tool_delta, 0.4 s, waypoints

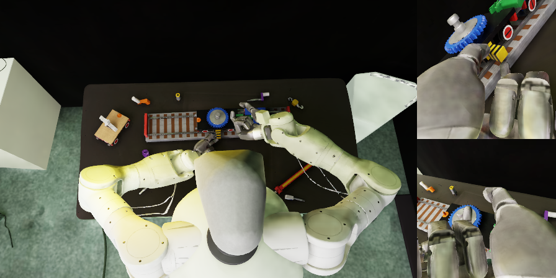R 92 1105 494, -52 11 85, 67 -57 48, 33, tips -33 -75 200, -29 -113 199, -15 -76 99, 4 -80 92, 22 -87 79. L 12 1244 426, 70 -1 71, 15 98 -13, 30, tips -35 85 195, -33 122 194, -12 79 97, 5 80 91, 24 86 80. Camera 1301, -1 95 32, 100 1 0

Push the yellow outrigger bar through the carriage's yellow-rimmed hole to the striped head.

R500500500500500500502t500499500i500500500 L498500494500500500502t500500500i500500500m500500500
